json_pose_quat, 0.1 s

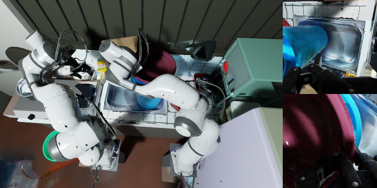R 435 111 455, 22 -33 -92, -52 75 -40, 19. L 374 406 486, 1 -41 -91, -3 91 -41, 89. Camera -109 25 1225, 46 3 -89, 7 -100 0
{"right": {"position": [0.435, 0.111, 0.455], "rotation": [0.059, -0.292, 0.935, -0.193], "gripper": 0.019}, "left": {"position": [0.374, 0.406, 0.486], "rotation": [0.000, 0.016, -0.977, 0.211], "gripper": 0.089}}

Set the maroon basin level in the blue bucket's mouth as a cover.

{"right": {"rotation": [0.059, -0.293, 0.935, -0.193], "gripper": 0.000}, "left": {"position": [0.376, 0.407, 0.485], "rotation": [-0.003, 0.017, -0.978, 0.209]}}
